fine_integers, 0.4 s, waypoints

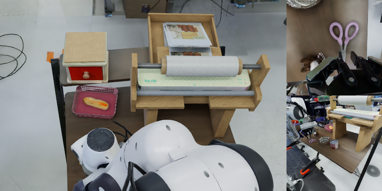R 479 279 25, 3 11 -99, -100 7 -2, 29. Camera 136 190 1093, 54 -7 -84, -4 -100 6
47924,27900,2548,-20779,22263,896,2949

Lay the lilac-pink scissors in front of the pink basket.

48522,27899,1425,-20861,22203,752,2939
